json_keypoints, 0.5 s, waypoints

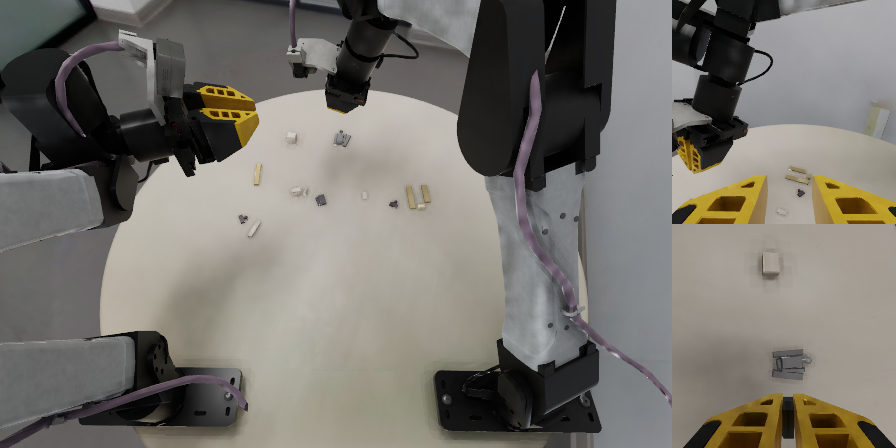R 467 6 116, 23 31 -92, 97 -16 19, 4. L 289 111 243, 34 -94 -1, -94 -34 6, 21. Camera -45 -5 527, 53 2 -85, 1 -100 -1
{"right": {"points": [439.5, -30.9, 226.4, 455.4, 7.8, 113.3, 478.7, 4.0, 117.8]}, "left": {"points": [248.2, 224.3, 243.7, 269.6, 104.5, 244.1, 308.3, 118.5, 241.8]}}

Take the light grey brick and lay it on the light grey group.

{"right": {"points": [465.8, -6.2, 196.8, 482.2, 6.3, 78.2, 501.8, 5.8, 82.5]}, "left": {"points": [248.1, 224.3, 243.9, 269.0, 104.3, 244.4, 308.7, 118.6, 242.0]}}
